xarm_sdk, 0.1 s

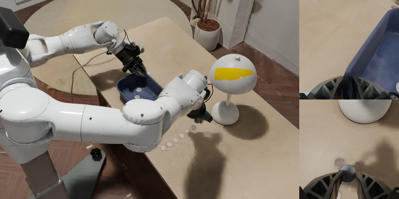R 574 -228 72, 30 6 -95, 20 -98 0, 23. L 560 130 47, 38 -60 -71, -83 -56 4, 11. Camera -43 -792 1086, 38 55 -74, 82 -57 0
right.set_servo_cartesian([574.1, -228.0, 71.6, -179.9, -18.1, 11.7])
right.set_gripper_position(228)
left.set_servo_cartesian([560.1, 129.7, 47.1, 177.0, -45.0, -53.7])
left.set_gripper_position(107)

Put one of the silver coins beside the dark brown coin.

right.set_servo_cartesian([578.6, -248.2, 54.9, -180.1, -18.2, 10.6])
right.set_gripper_position(159)
left.set_servo_cartesian([560.1, 129.6, 47.1, 177.0, -44.9, -53.7])
left.set_gripper_position(33)
